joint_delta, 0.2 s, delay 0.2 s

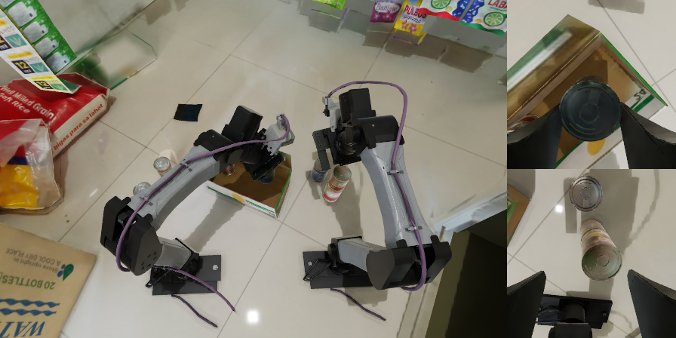R joints 5 69 77 -72 1 -7, 233 -216 219, 43 2 -90, 19 -98 7, 82. L joints -38 80 69 -40 19 24, 248 -20 181, 26 -62 -74, -93 -37 -2, 53. Camera -158 19 900, 48 0 -88, -3 -100 -2

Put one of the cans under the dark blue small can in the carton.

R454482476481473440501 L471508523517497492487
